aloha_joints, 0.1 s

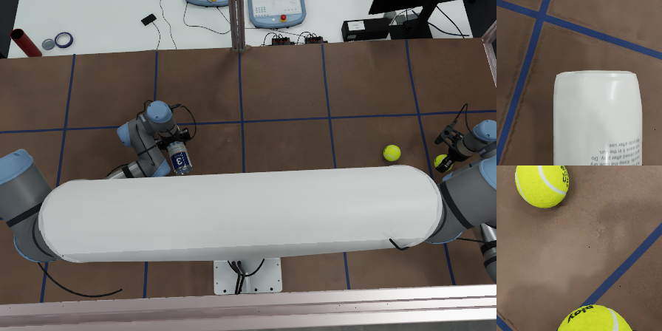R joints 76 -113 95 -58 136 -24, 325 -809 103, 0 3 -100, 70 -71 -2, 67. L joints -40 -113 -104 -93 -117 -79, 455 268 107, 0 0 -100, 32 -95 0, 73. Camera -172 -24 1587, 34 0 -94, -5 -100 -2
[-0.697, -1.969, -1.811, -1.617, -2.045, -1.380, 0.83, 1.330, -1.971, 1.659, -1.019, 2.365, -0.424, 0.77]

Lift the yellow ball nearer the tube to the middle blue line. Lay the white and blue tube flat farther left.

[-0.694, -1.719, -1.950, -1.729, -2.042, -1.695, 0.38, 1.288, -1.984, 1.811, -1.056, 2.442, -0.324, 0.32]
